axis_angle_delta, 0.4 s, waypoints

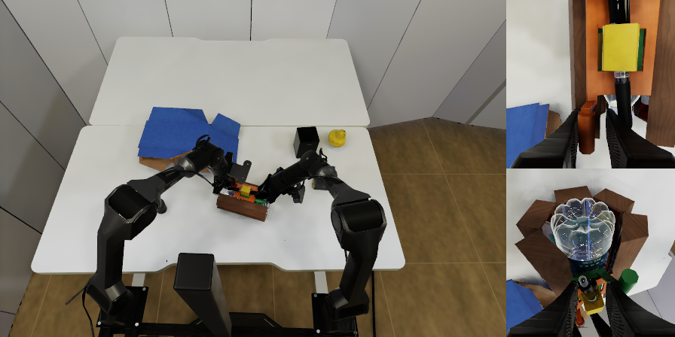R 334 -81 112, -4 64 -77, -93 26 26, 24. L 381 24 99, 17 -21 -96, -94 25 -23, 23. Camera -144 -48 997, 54 0 -84, 4 -100 3

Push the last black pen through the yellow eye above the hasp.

right position: -0.2 -1.1 1.2; rotation: -0.01 -0.54 0.84 0.5; gripper: 2.3
left position: 0.1 0.3 2.7; rotation: -0.41 -0.90 0.16 2.6; gripper: 2.4
